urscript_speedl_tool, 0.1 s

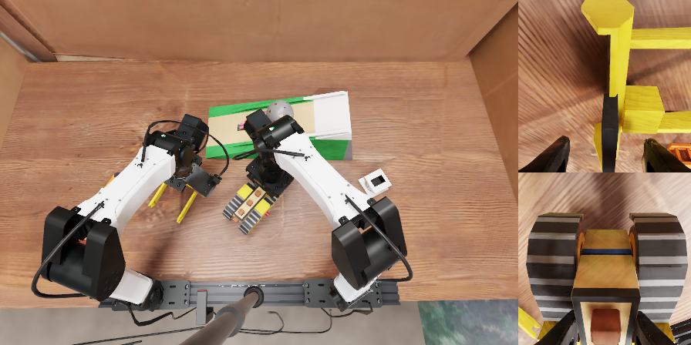R 9 729 206, -18 97 -18, 75 1 -66, 31. L -216 767 259, -23 96 14, -48 1 -88, 45. Camera 850, 0 95 33, 100 0 0

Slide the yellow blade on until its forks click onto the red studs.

speedl(in_tool([0.000, 0.000, 0.000, 0.00, 0.00, 0.00]), a=5) # right
rq_move(255) # right
speedl(in_tool([0.006, 0.004, 0.030, 0.00, 0.00, 0.00]), a=5) # left
rq_move(122) # left
